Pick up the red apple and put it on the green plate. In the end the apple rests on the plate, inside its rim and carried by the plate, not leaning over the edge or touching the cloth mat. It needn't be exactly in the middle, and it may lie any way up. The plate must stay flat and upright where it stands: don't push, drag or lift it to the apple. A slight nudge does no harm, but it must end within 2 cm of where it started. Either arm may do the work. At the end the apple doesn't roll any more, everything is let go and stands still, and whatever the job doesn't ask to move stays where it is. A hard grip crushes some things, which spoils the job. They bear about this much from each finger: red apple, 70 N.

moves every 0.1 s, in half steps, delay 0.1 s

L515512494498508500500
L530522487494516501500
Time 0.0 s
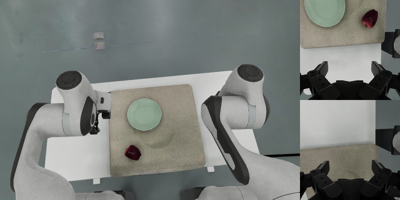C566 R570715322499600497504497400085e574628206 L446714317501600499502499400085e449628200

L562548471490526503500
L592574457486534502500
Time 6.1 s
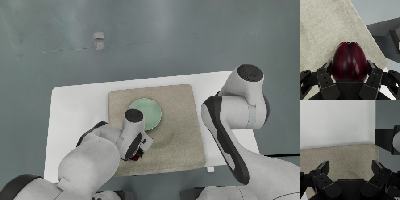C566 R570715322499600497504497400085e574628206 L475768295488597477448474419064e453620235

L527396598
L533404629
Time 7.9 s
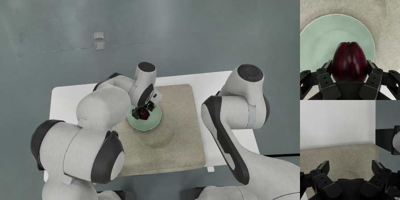C566 R570715322499600497504497400085e574628206 L486764344489597479447476419064e459629271

L510534517
L510530517
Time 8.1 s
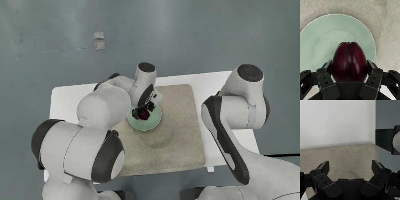C566 R570715322499600497504497400085e574628206 L486765344489597479447476419064e459629271

L510530517
L510530517
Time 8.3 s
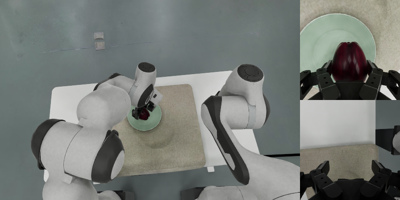C566 R570715322499600497504497400085e574628206 L486765344489597479447476419064e459629271

L510530513
L509526509
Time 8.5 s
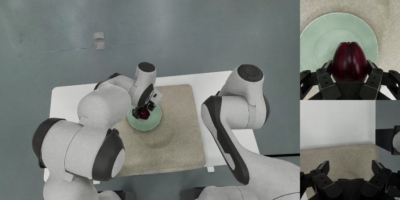C566 R570715322499600497504497400085e574628206 L487766345489597479447476418064e459630273

L508516503
L504506500
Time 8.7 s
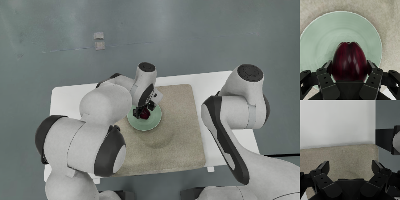C566 R570715322499600497504497400085e574628206 L487769346489597478447476418064e460631275

L502496498
L500496496
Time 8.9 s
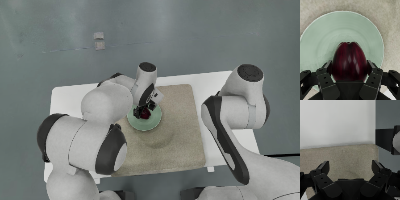C566 R570715322499600497504497400085e574628206 L488769347489597478447476419064e460631276

L498496496
L498496496
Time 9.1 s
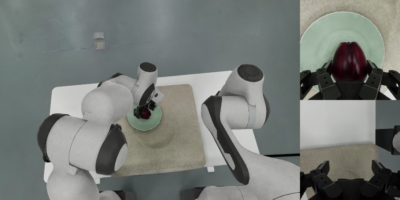C566 R570715322499600497504497400085e574628206 L488769347489597478447476419064e460631276

L497496496
L498496496
L498496496
L498496496
L498496496
L498496496
L498496496
L498496496
L498496496
L498496496
L498496498
hold
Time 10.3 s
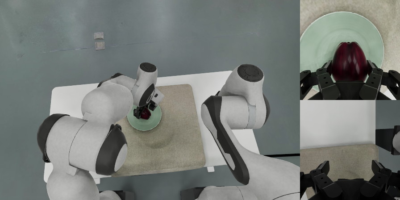C566 R570715322499600497504497400085e574628206 L488769346489597478447476419064e460631276

hold
hold
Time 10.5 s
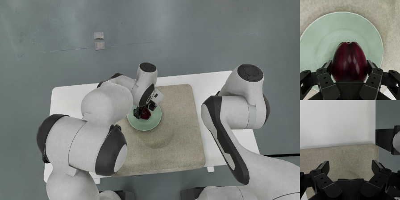C566 R570715322499600497504497400085e574628206 L488769346489597478447476419064e460631275

hold
hold
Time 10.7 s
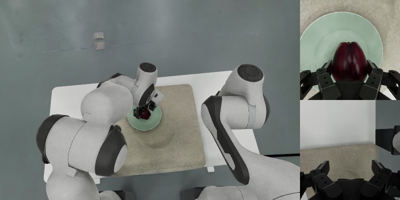C566 R570715322499600497504497400085e574628206 L488768346489597478447476419064e460631275

hold
L500502500500500498521
L500502500500500498521
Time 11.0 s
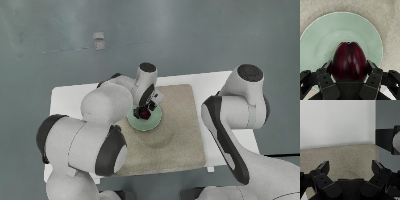C566 R570715322499600497504497400085e574628206 L488768346489597479447476419064e460631275

L500502500498500498521
L500500500498500500515
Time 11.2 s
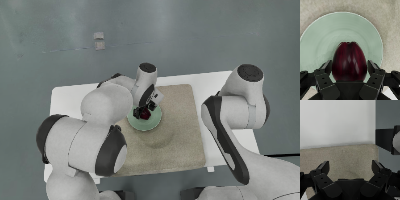C566 R570715322499600497504497400085e574628206 L488768346489597479447476418076e460631275

hold
hold
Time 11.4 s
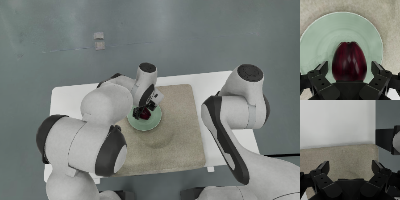C566 R570715322499600497504497400085e574628206 L488768346489597479447476418084e460631275

hold
hold
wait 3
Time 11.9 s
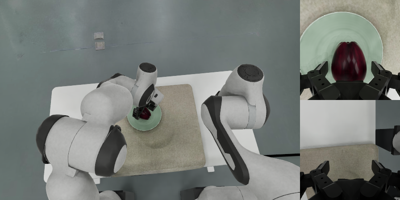C566 R570715322499600497504497400085e574628206 L488768346489597479447476418084e460631275

hold
L503486506
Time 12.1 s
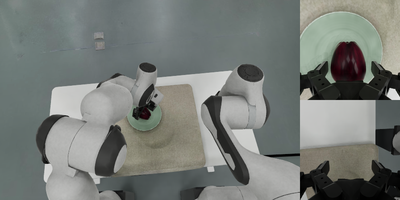C566 R570715322499600497504497400085e574628206 L487768346489597478447476418084e460631275

L507468511
L512432518
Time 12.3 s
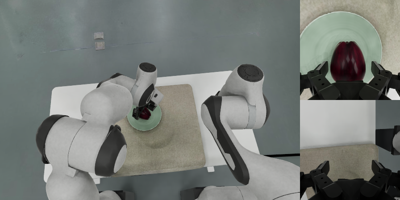C566 R570715322499600497504497400085e574628206 L487768346489597478448475419084e460631275

L515402524
L517386524
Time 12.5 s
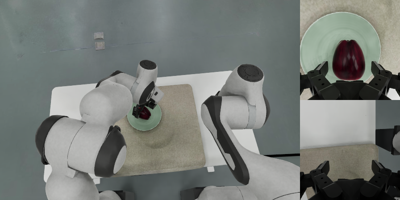C566 R570715322499600497504497400085e574628206 L487764347488597477448475419084e460630274

L519382524
L518404518
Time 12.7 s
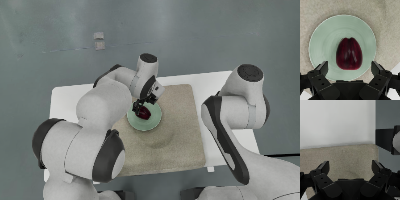C566 R570715322499600497504497400085e574628206 L488756350488597477448475419084e459629271

L515430512
L511464505
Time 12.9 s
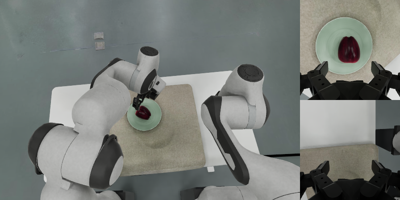C566 R570715322499600497504497400085e574628206 L489747351488597478448475418084e458627268

L510488501
L508500499
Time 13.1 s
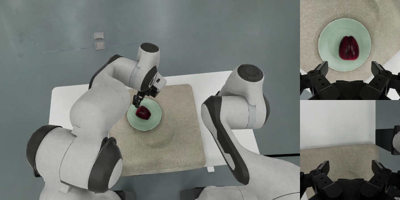C566 R570715322499600497504497400085e574628206 L489744352488597478448476418084e458627267

L508502497
L508502499
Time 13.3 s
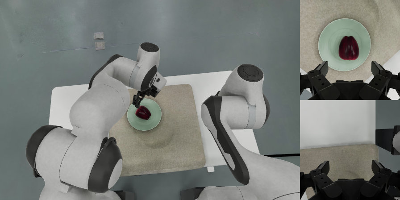C566 R570715322499600497504497400085e574628206 L489744352488597478448475418084e458627266

L508502499
L508502499
L506502501
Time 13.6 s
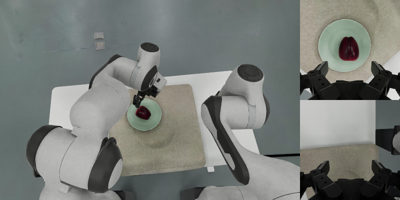C566 R570715322499600497504497400085e574628206 L490744352489597478447476419084e458627266

hold
hold
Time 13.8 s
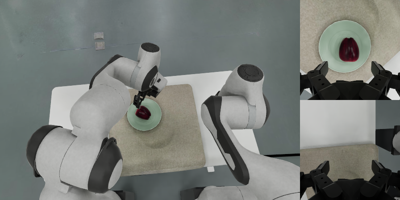C566 R570715322499600497504497400085e574628206 L490744351489597478447476419084e458627267

hold
hold
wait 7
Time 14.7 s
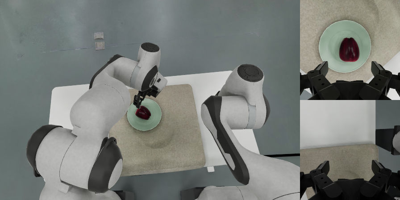C566 R570715322499600497504497400085e574628206 L490744352489597478447476419084e458627267

hold
hold
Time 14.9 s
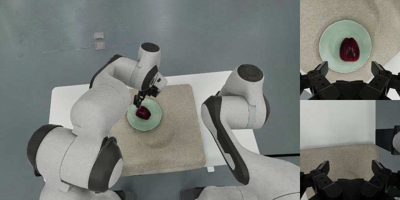C566 R570715322499600497504497400085e574628206 L490744352489597478447476419084e458627267

hold
hold
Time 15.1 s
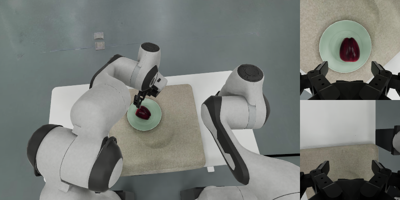C566 R570715322499600497504497400085e574628206 L491744352489597478447475419084e458627267

hold
hold
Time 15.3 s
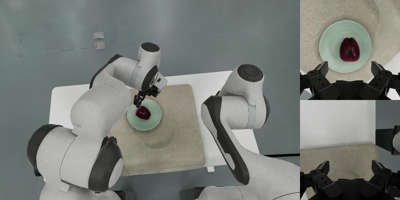C566 R570715322499600497504497400085e574628206 L491744352489597478447476419084e458627267

hold
hold
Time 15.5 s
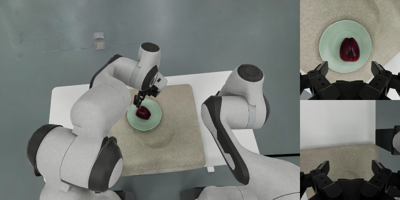C566 R570715322499600497504497400085e574628206 L491744352489597478447476419084e458627267

done
